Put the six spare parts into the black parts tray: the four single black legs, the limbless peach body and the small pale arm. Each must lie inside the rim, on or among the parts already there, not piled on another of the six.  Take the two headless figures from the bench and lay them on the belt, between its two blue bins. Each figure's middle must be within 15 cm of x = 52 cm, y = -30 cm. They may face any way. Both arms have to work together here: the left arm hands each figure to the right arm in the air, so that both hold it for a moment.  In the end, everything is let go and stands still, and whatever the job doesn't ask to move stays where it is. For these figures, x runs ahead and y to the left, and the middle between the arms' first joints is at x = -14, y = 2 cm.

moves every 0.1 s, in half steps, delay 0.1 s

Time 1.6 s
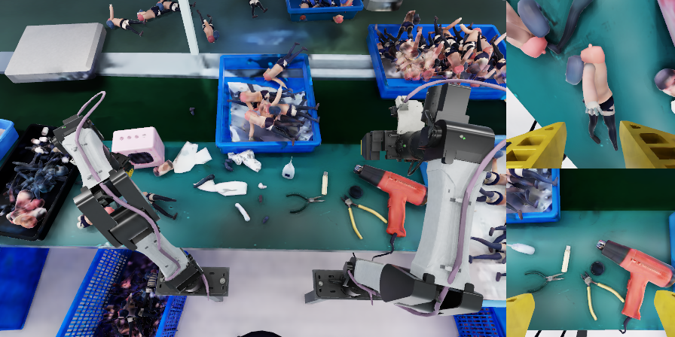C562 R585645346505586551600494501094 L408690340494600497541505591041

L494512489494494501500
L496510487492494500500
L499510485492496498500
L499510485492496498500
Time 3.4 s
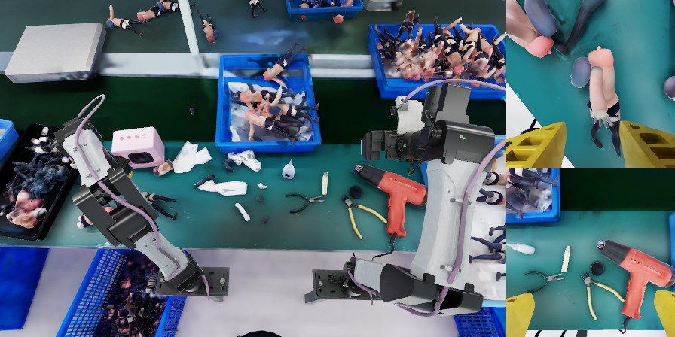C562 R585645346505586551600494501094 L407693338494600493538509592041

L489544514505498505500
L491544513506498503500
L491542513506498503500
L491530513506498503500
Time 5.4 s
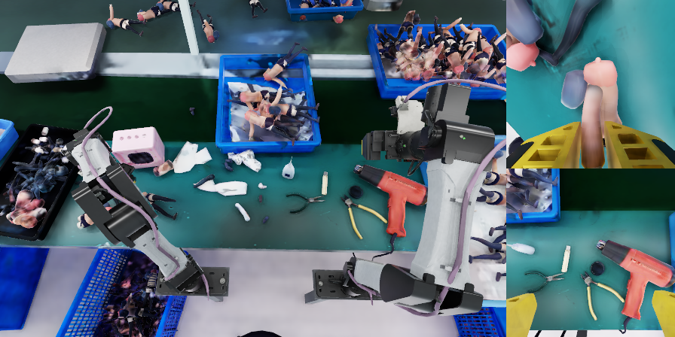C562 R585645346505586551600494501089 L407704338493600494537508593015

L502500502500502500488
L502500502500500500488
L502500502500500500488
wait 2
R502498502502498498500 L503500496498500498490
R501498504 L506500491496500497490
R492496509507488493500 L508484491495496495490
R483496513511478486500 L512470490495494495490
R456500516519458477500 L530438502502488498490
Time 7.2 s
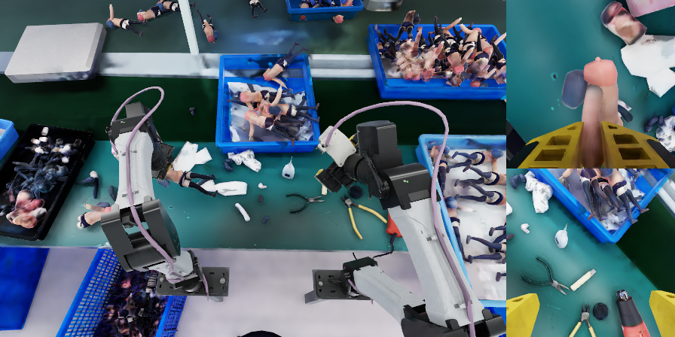C562 R550656343479572566562458566087 L443683347492599511532492594012

R364492520571420469500 L657434521527488479490
R366498519566428476500 L646434523523490478490
R368500517563436482500 L637428527523490476490
R391506527549454487500 L611430526523490478490
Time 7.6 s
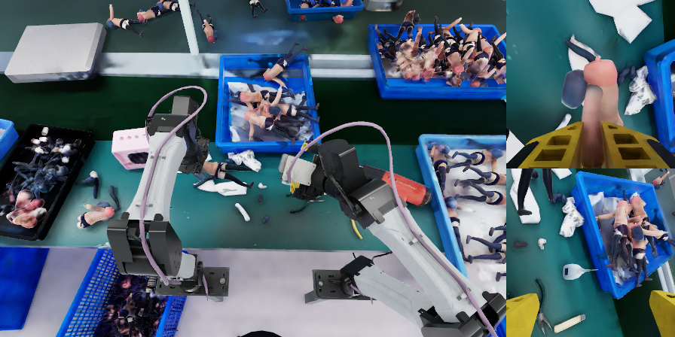C562 R528663340459561568521434572087 L469676349501598519533482593012

R411514536536468491500 L593442522518490479490
R443506542525484497500 L561458520513490484490
R462498537518494501500 L543466521511492488490
R477486526515498505500 L523472519510494492490
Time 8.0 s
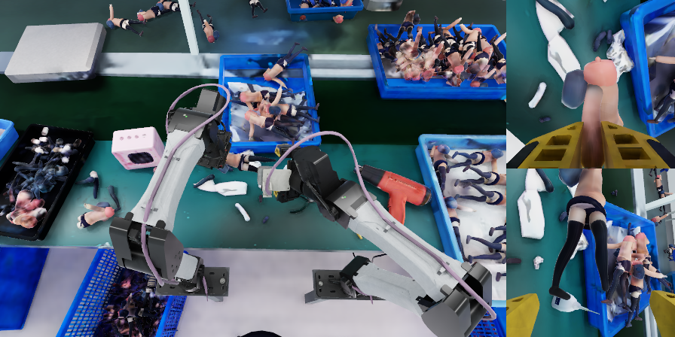C562 R516670343451557566504426567087 L484670351508597524530475592012

R485482515513498505500 L513474515511496494490
R490484510511498504500 L508474512511498496490
R491486506509498504500 L508474514511500496490
R491488506507498504500 L506474513511500496490
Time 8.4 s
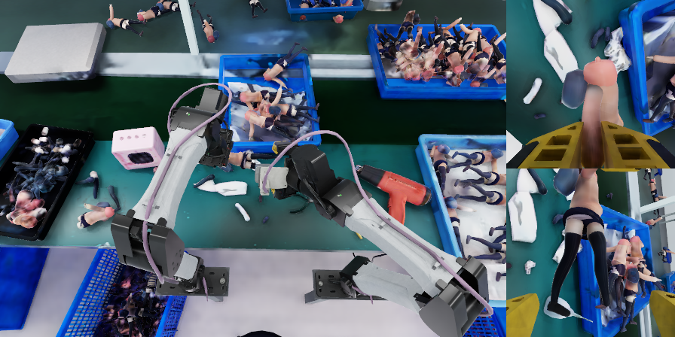C562 R514669344451554568504423564087 L485670352508597524527475593012

R493488507507500504500 L506474513511500496490
R493488505506500503500 L504478511511500496490
R495492503 L503486507509500498490
R498496502 L502490502
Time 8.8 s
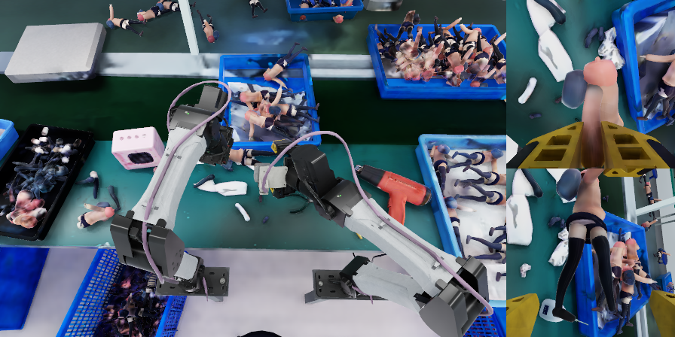C562 R513668345450552569505422562087 L485668353509596527527472592012

L502490500
L500492498
L500494498
hold
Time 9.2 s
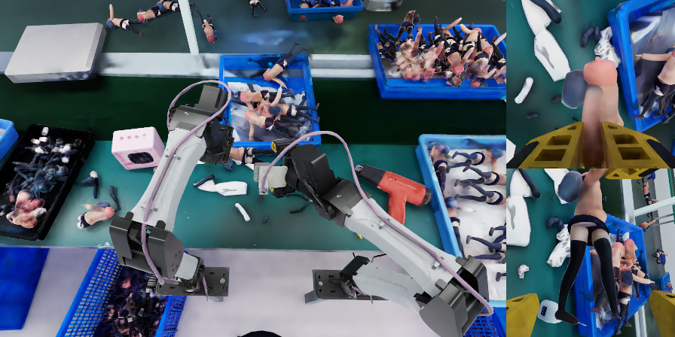C562 R513668345450551569505421562087 L486667353510595529527470591012

hold
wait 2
R491498517509506504500
R480492531521512508500
R467516542521512506500
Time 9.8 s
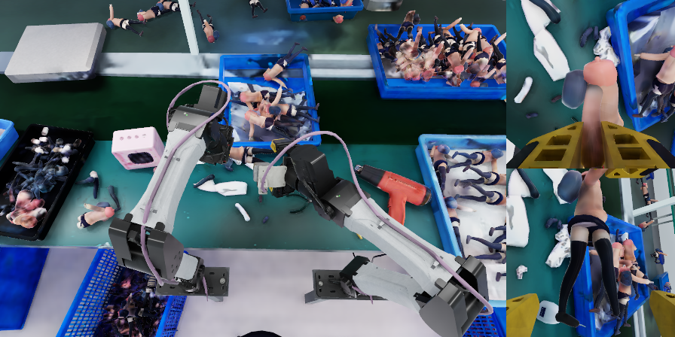C562 R512668346450550571505420560087 L486667353510595529526469591012

R462536548515512505500
R468536551509510504500
R474526548507508504500
R482504537507506505500
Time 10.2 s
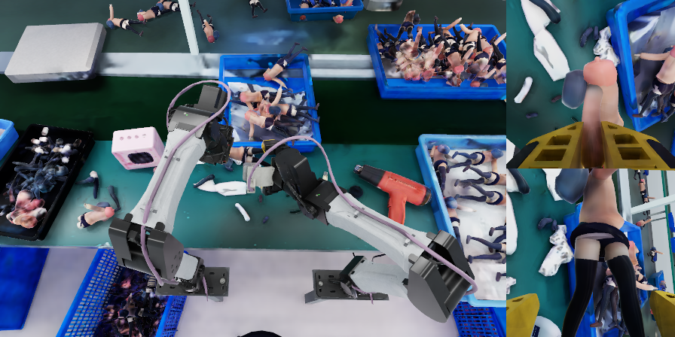C562 R507677352453548574505418557087 L486667353510595529527469591012

R488494530507504507500
R494486521505504507500
R497482516505504507500
R498482512505502505500
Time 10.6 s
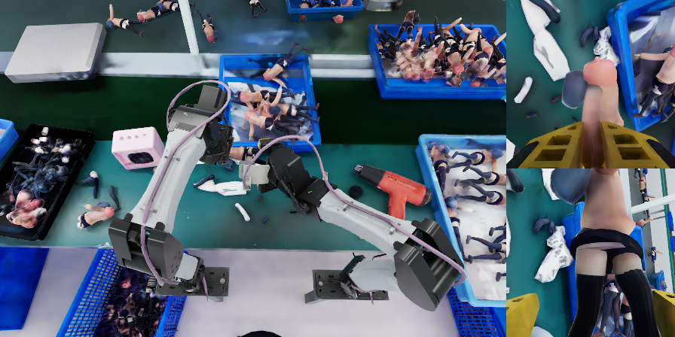C562 R505679355454547575506417556087 L486667353510595529527469591012

R500480512505504505500
R500482510503504505500
R500484510503504505500
R500486510
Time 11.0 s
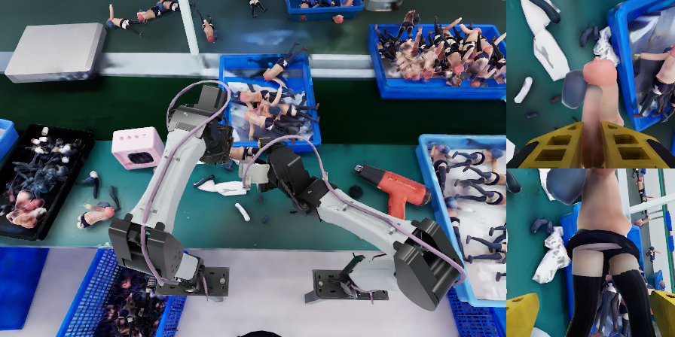C562 R505679355454546576507417555087 L486667353510595529527469591012

R498488508
R499492504
R500496502
hold
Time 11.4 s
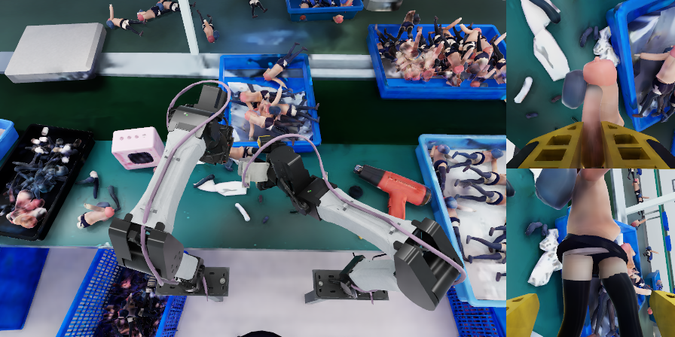C562 R504677356454545577508416554087 L486667353510595529527469591012

hold
hold
R502500500500500500460
R502500500500500500460
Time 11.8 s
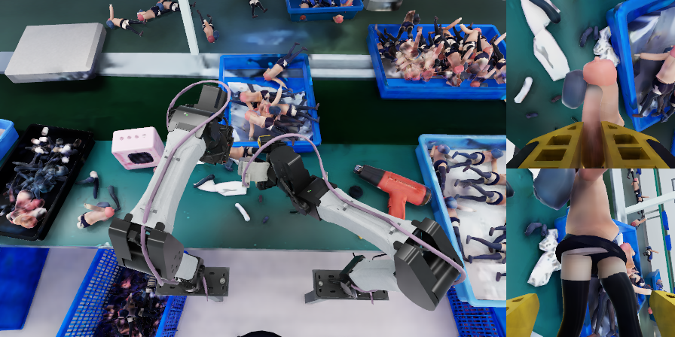C562 R504677356454545577509416554077 L486667353510595529527469591012

R500500500500498500460
R500500500500498500460
R500500498500498500460
R500500498500498500460
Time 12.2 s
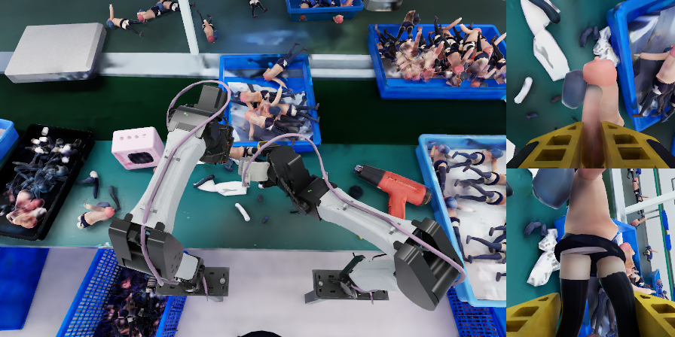C562 R504677356454544577509416554053 L486667353510595529527469591012

R500500498500498500460
hold
hold
hold
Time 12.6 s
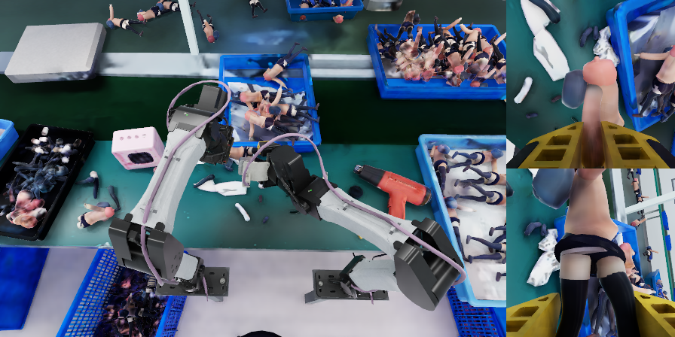C562 R504677356454545577509416554053 L486667353510595529527469591012

hold
L500502498498504500529
L503502496500508500529
R502504498498502498490 L476504506500508500522
R503506496 L451506513500508502500
R516508503492508498490 L416508524499500504500
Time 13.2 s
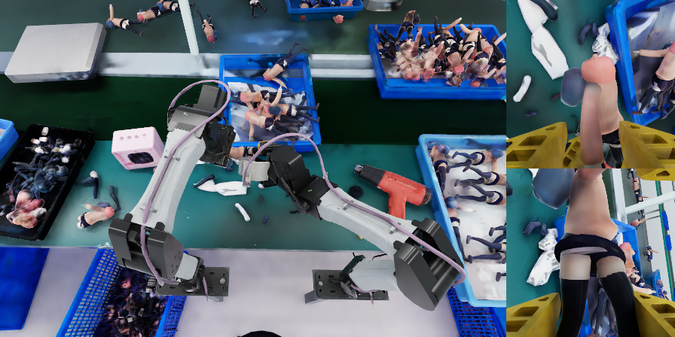C562 R504677356454545576509416554053 L485667354512595530527468591040

R526506511488516500490 L397512529500496508500
R555490539483532505490 L428518516500498518500
R575468564484546511490 L465524503501502527500
R598450593485560515490 L510546471502508543500
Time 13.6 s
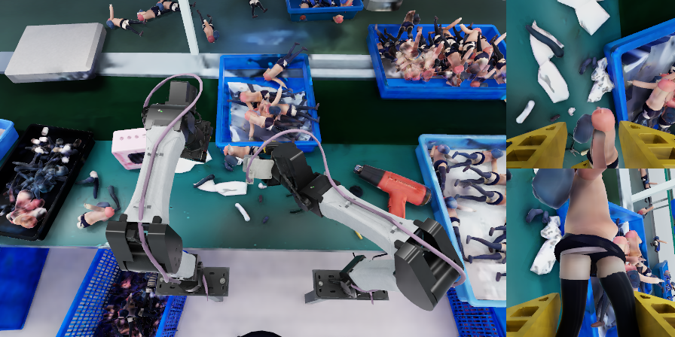C562 R510678359461550577513420558053 L471667358507595532522468592040

R612450604482568519490 L529566445499510555500
R624470606480570519490 L545578417505516568500
R631486603480572520490 L549578414512518576500
R634508596480572520490 L552586410519524579500
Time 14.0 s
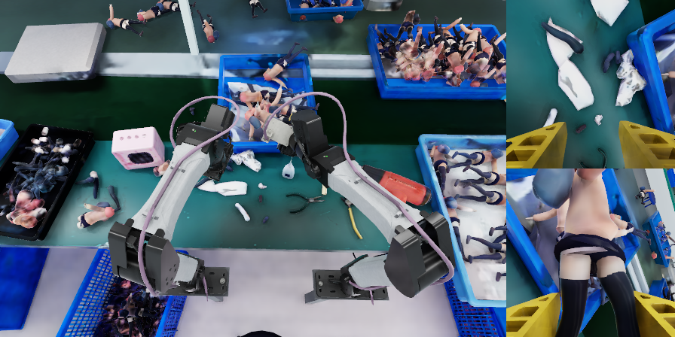C562 R528668378484551584539425553053 L482680346488595530542477588040

R635518594482570521490 L553588415523528580500
R635530590484570521490 L550586424528532575500
R636536586486568522490 L550582434531536569500
R636540586489566522490 L532576453529530559500
